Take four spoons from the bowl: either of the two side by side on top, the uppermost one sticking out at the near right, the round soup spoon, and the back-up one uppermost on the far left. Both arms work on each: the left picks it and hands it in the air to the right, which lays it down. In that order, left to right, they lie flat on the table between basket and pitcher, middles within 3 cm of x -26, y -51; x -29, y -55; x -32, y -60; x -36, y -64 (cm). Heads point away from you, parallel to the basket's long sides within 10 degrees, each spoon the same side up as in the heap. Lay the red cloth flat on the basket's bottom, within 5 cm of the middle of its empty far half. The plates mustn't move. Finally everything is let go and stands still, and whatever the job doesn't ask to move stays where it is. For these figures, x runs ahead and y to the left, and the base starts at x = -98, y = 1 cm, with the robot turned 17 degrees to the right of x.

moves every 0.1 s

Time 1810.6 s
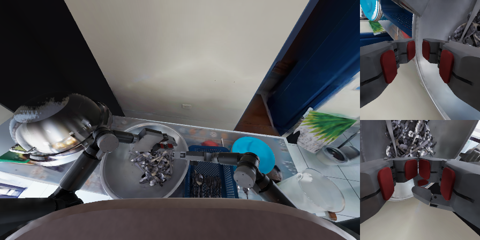C551 R489680321428562531432430481005e590628235 L488680338565571526431570481027e403621255 E500550

L500500500500500500508
hold
hold
L500500500500500500506
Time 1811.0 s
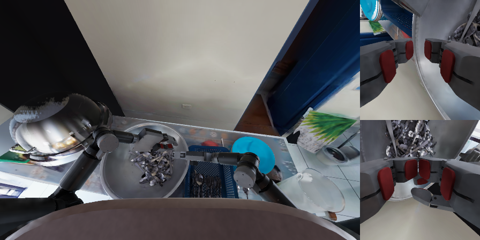C551 R489680321428562531432430481005e590628235 L488680338565571526431570481030e403621255 E500550

hold
hold
hold
L500500500500500500508
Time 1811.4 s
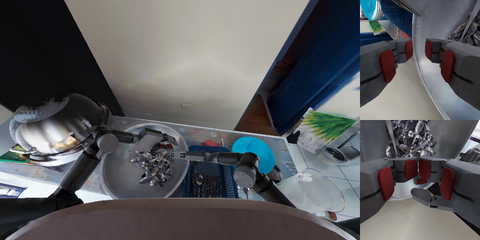C551 R489680321428562531432430481005e590628235 L488680338565571526431570481031e403621255 E500550

hold
hold
L500500500500500500505
L498498499
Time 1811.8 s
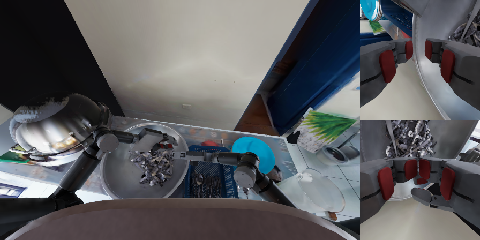C551 R489680321428562531432430481005e590628235 L488680338565571526431570481030e403621255 E500550

L496496498
L493493498
L491491497500500499506
L490489496
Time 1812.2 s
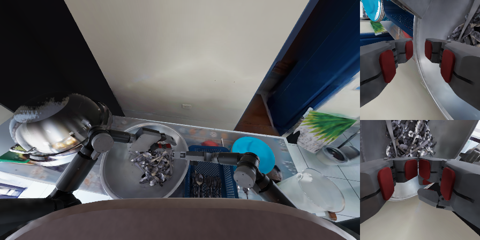C551 R489680321428562531432430481005e590628235 L485676336566571526432571481027e401621255 E500550

L488488495
L488488496
L487488496500499500506
L492493498
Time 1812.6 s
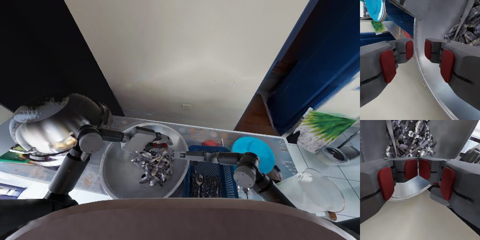C551 R489680321428562531432430481005e590628235 L480671335566570526432571481026e398622254 E500550

L498498500
L500500500500500500505
hold
hold
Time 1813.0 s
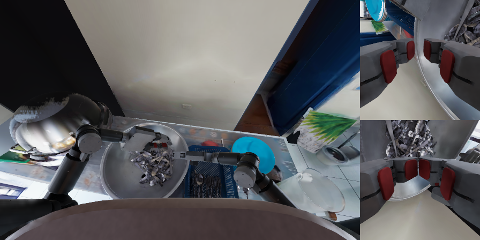C551 R489680321428562531432430481005e590628235 L480671335566570526432571481025e398622254 E500550

hold
L500500500500500500506
hold
hold
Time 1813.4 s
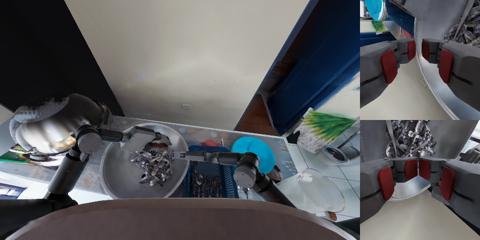C551 R489680321428562531432430481005e590628235 L480671335566570526432571481021e398622254 E500550

L500500500500500500508
hold
hold
L500500500500500500505
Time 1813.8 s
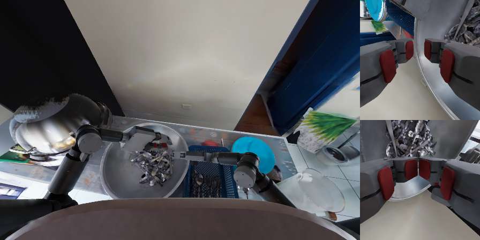C551 R489680321428562531432430481005e590628235 L480671335566570526432571481030e398622254 E500550

L500500500500500501505
hold
hold
L500500500500500500507
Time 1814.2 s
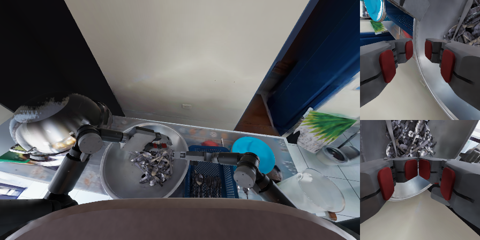C551 R489680321428562531432430481005e590628235 L480671334565571526432570480031e398622254 E500550

hold
hold
hold
L500500500500500500506
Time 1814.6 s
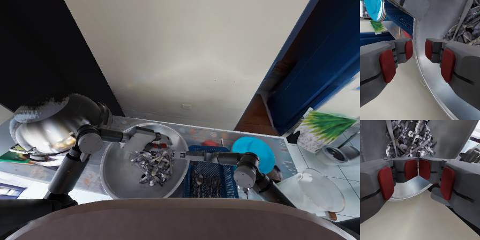C551 R489680321428562531432430481005e590628235 L480671334565571526432570480032e398622254 E500550

hold
hold
L500500500500500500506
hold
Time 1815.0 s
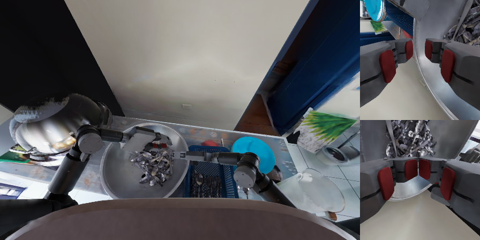C551 R489680321428562531432430481005e590628235 L480671334565571526432570480028e398622254 E500550

hold
hold
L500500500500500500506
hold
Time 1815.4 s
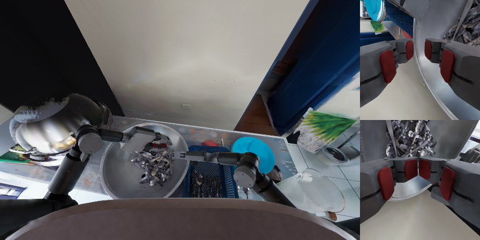C551 R489680321428562531432430481005e590628235 L480671334565571526432570480025e398622254 E500550

hold
L500500500500500500506
L500500500500500500505
hold
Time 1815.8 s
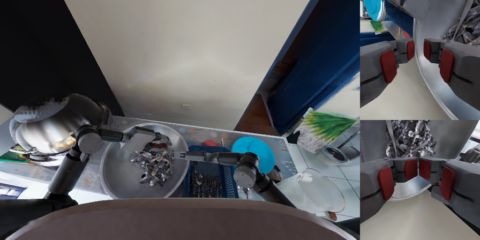C551 R489680321428562531432430481005e590628235 L480671334565571526432570480025e398622254 E500550

hold
L500500500500500500506
hold
hold
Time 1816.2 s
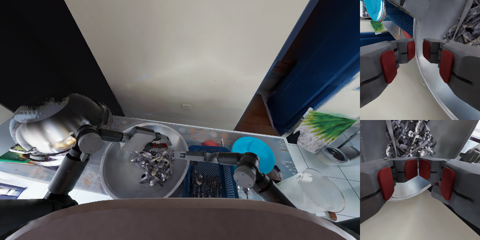C551 R489680321428562531432430481005e590628235 L480671334565571526432570480025e398622254 E500550

L500500500500500500505
L500500500500500500506
hold
hold
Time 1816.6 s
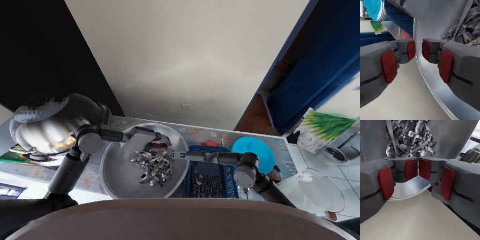C551 R489680321428562531432430481005e590628235 L480671334565571526432570480022e398622254 E500550

L500501500500500500508
hold
hold
hold
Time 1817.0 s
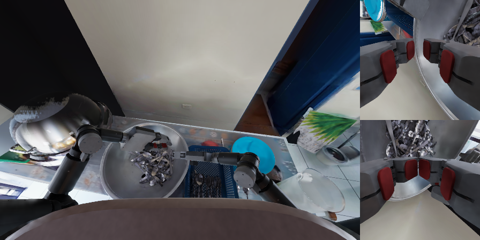C551 R489680321428562531432430481005e590628235 L480671334565571526432570480028e398622254 E500550

L500500500500500500506
hold
hold
L500500500500500500507
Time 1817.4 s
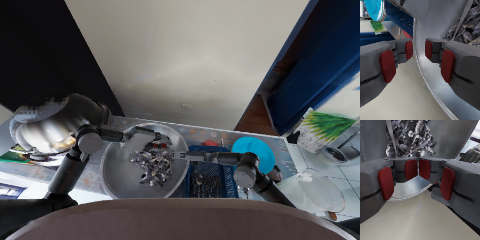C551 R489680321428562531432430481005e590628235 L480671334565571526432570480031e398622254 E500550

hold
hold
L500500500500500500505
L500500500500500500505
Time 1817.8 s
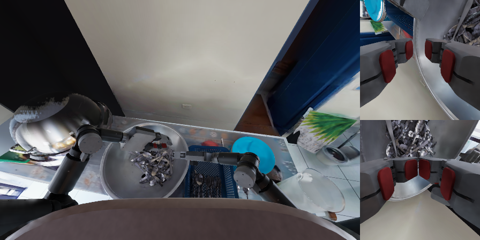C551 R489680321428562531432430481005e590628235 L480671334565571526432570480031e398622254 E500550

hold
hold
L500500500500500500508
hold
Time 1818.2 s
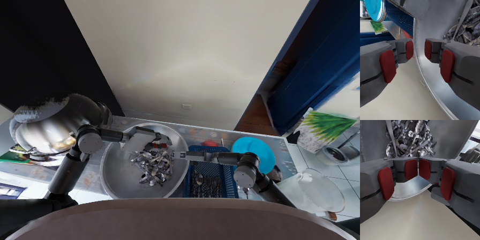C551 R489680321428562531432430481005e590628235 L480671334565571526432570480026e398622254 E500550

hold
L500500500500500500506
hold
hold
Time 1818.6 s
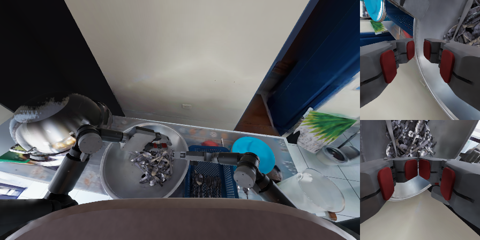C551 R489680321428562531432430481005e590628235 L480671334565571526432570480024e398622254 E500550

hold
L500500500500500500506
hold
hold
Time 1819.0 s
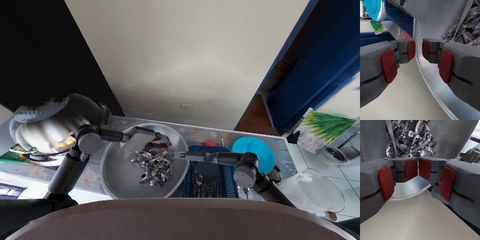C551 R489680321428562531432430481005e590628235 L480671334565571526432570480026e398622254 E500550

L500501500500500500505
L500500500500500500505
hold
hold
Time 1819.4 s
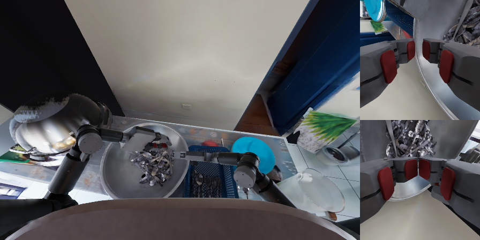C551 R489680321428562531432430481005e590628235 L480671334565571526432570481027e398622254 E500550

L500500500500500500508
hold
hold
L500501500500500500505
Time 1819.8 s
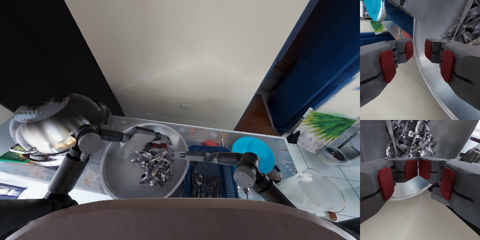C551 R489680321428562531432430481005e590628235 L480671334565571526432570481030e398622254 E500550

hold
hold
hold
L500500500500500500507
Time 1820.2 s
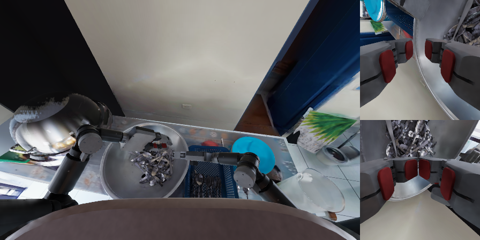C551 R489680321428562531432430481005e590628235 L480671334565571526432570481030e398622254 E500550

hold
hold
L500500500500500500507
hold
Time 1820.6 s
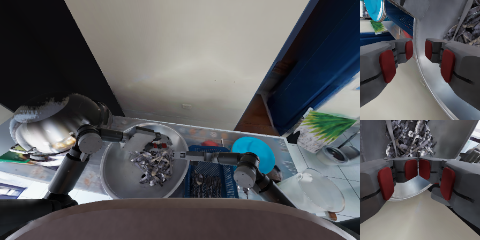C551 R489680321428562531432430481005e590628235 L480671334565571526432570481031e398622254 E500550

hold
hold
L500500500500500500506
hold
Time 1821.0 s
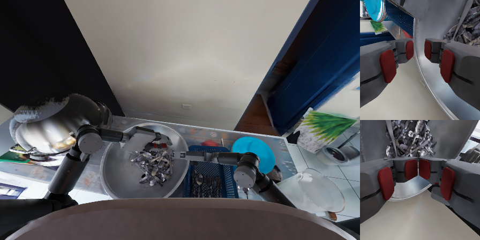C551 R489680321428562531432430481005e590628235 L480671334565571526432570481025e398622254 E500550

hold
L500500500500500500506
hold
hold
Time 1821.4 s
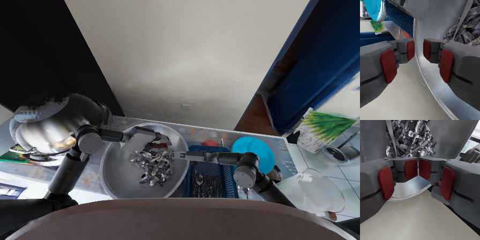C551 R489680321428562531432430481005e590628235 L480671334566571526432570481024e398622254 E500550

hold
L500500500500500500505
hold
hold
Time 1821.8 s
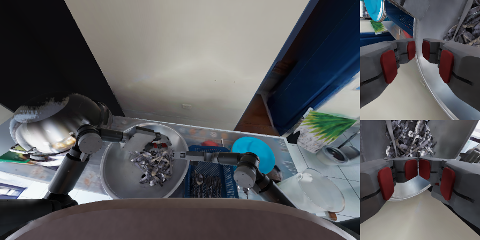C551 R489680321428562531432430481005e590628235 L480671334566571526432570481024e398622254 E500550

L500500500500500500506
L500500500500500500505
hold
hold
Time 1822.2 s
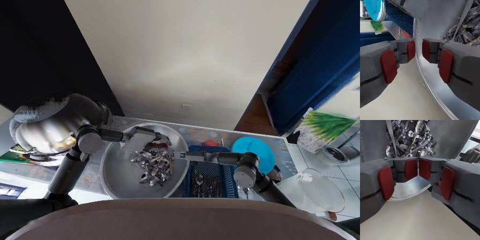C551 R489680321428562531432430481005e590628235 L480671334566571526432570481027e398622254 E500550

L500500500500500500507
hold
hold
hold
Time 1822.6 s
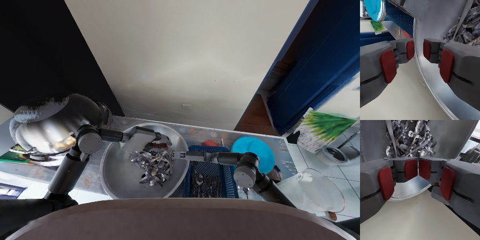C551 R489680321428562531432430481005e590628235 L480671334566571526432570481028e398622254 E500550

L500500500500500500506
hold
hold
L500501500500500500506
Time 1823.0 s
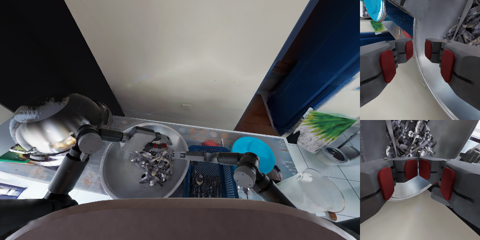C551 R489680321428562531432430481005e590628235 L480671334566571526432570481031e398622254 E500550

hold
hold
hold
L500500500500500500508
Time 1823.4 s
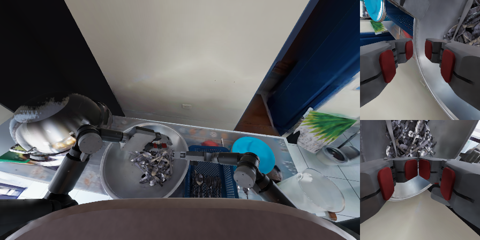C551 R489680321428562531432430481005e590628235 L480671334565571526432570480031e398622254 E500550

R504496499500500500527 L500500500500500500511
R509493498500500500527 L500500500500500500514
R511492498500500500508
R511491497 L500500500500500500506
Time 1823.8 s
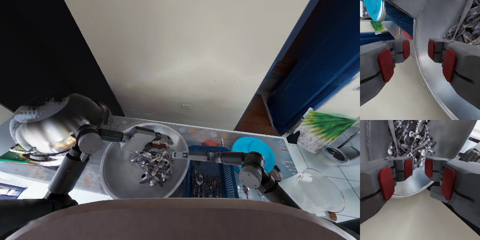C551 R492677320428562531431430480027e592628235 L480671334565571526432570480042e398622254 E500550

R509492498
R509493498500500500505
R510492498 L500500500500500500508
R510492498
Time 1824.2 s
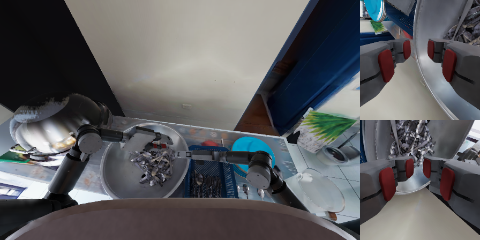C551 R496674319428562531432430480028e595628234 L480671334566571526432570480038e398622254 E500550

R510492498500500500505
R509493498 L500500500500500500507
R509492498 L498506499500501501516
R510492497 L497511498500501503516
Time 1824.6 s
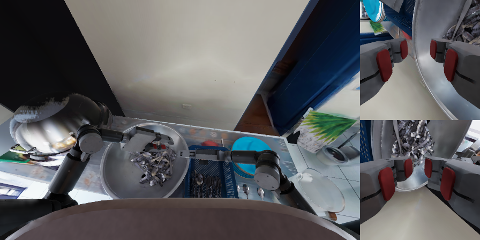C551 R500671318428562531432430480031e597628234 L480672334565571526431570481053e398622254 E500550

R511492498 L497513498500500504505
R511491498 L497513498500500504500
R509492498 L497512498499501503500
R509493498500500500505 L497511498499501503500
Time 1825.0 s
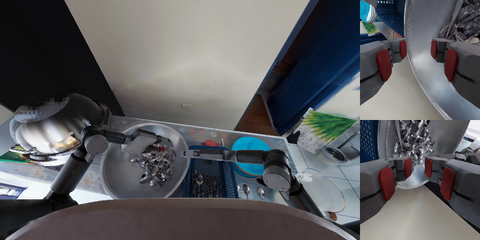C551 R504667317428562531432430481031e600628234 L478678333561575524427565481058e399622254 E500550

R510492498 L497512498500501503500
R510492498 L497513498500501503500
R511491498500500500507 L497513499499500504500
R509493498 L497511499499500503505
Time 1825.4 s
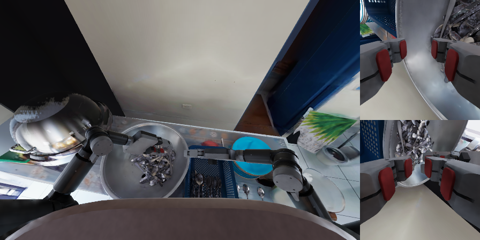C551 R509664316428562531432430481029e603628234 L477683332557578523424562481055e399622254 E500550

R504496499 L498511498500501503500
L497513498500501504500
L497513498500501504500
L497513498499501504500
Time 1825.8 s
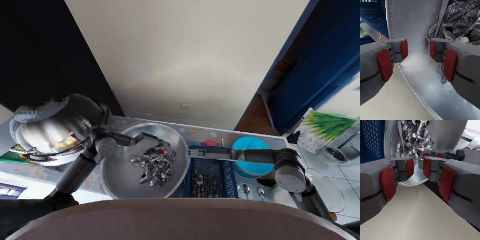C551 R510663316428562531432430481025e603627234 L476688332554581523420558482052e400622255 E500550

Re505499501 L498510498499500503505
Re506499501 L499510498500501503500
L499511498500501503500
L499512498499501503505
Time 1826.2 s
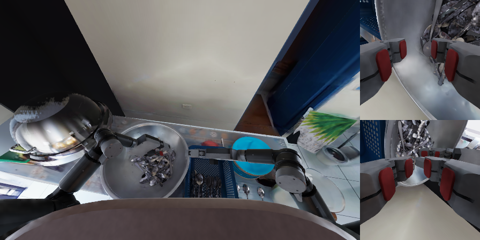C551 R510663316428562531431430481031e605627235 L475693331550584521417553483058e401621255 E500550

L499511498499501503500
L499507498
L500506498500501502506
R500500501500500500506 L501508498500501503500
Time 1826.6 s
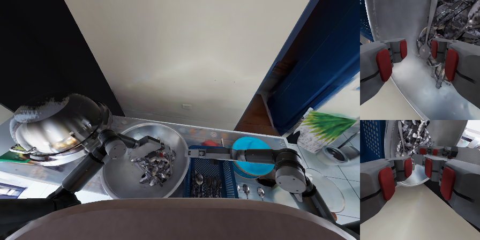C551 R510663316428562531431430481032e605627235 L475697330547586520415550483054e402621256 E500550

L501507498
L501506499500501502506
R500501500500500500505 L501506499
L501506498499501501500
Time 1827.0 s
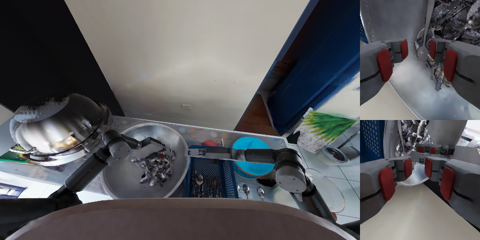C551 R510663316428562531432430481029e605627235 L475700329545587519414548484055e403621256 E500550

L500505498499501501507e498498504
L501503499
L500504499500501502500
L500504499500501502505
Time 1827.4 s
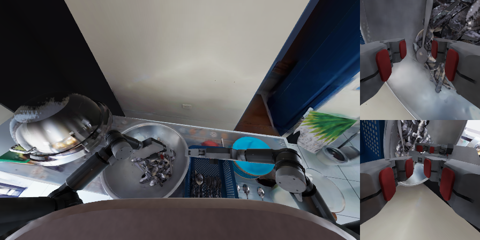C551 R510663316428562531432430481027e605627235 L475701329543588518413546485058e403620257 E500550

L501503500
R500500500500500500505e506499501 L501502500
Re506499501 L501502499500500501505
L500502499
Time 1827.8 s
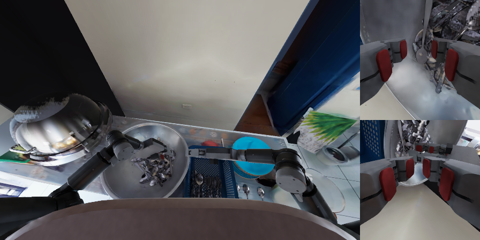C551 R510663316428562531432430481028e606627235 L476702329543589518412545486055e404620258 E500550

R500500500500500500506 L500503499
L500503500500501501506
L500502500
R500500500500500500505 L501502500
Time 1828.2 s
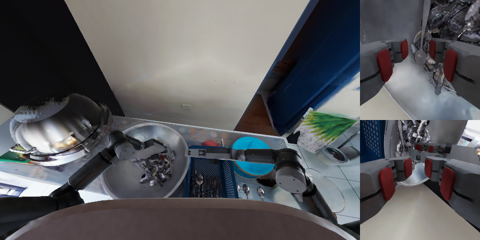C551 R510663316428562531431430481032e606627235 L476703328542589518411544486055e404620258 E500550

L501502499500500500507
L500502499
L500502499499501501500
L501502499499501501507
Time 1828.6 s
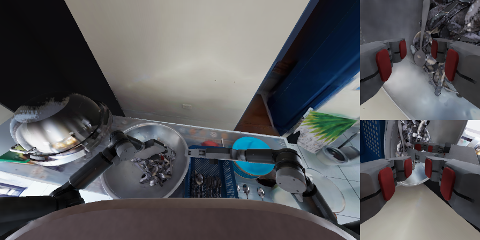C551 R510663316428562531431430481029e606627235 L476704328541590517411543486058e404620258 E500550

L501501501
hold
L500500500500500500508
hold
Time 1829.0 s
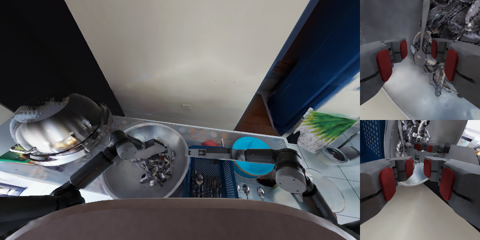C551 R510663316428562531431430481028e606627235 L476704328541590517411543486057e405620259 E500550

hold
R500500500500500500505 L500500500500500500506
hold
hold
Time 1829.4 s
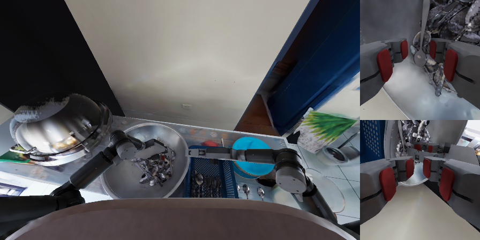C551 R510663316428562531431430481025e606627235 L476704328541590517411543486051e405620259 E500550

R500500500500500500506 L500500500500500500508
hold
hold
R500500500500500500505 L500501500500500500506
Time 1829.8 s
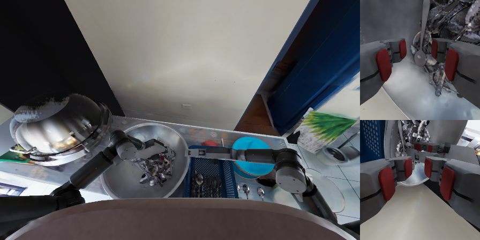C551 R510663316428562531431430481032e606627235 L476704328541590517411543486057e405620259 E500550

hold
hold
R500500500500500500505 L500500500500500500507
hold
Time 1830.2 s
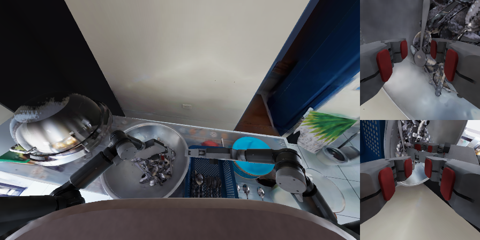C551 R510663316428562531431430481028e606627235 L476705328541590517411543486054e405620259 E500550

hold
R500500500500500500505 L500500500501500500506
hold
hold
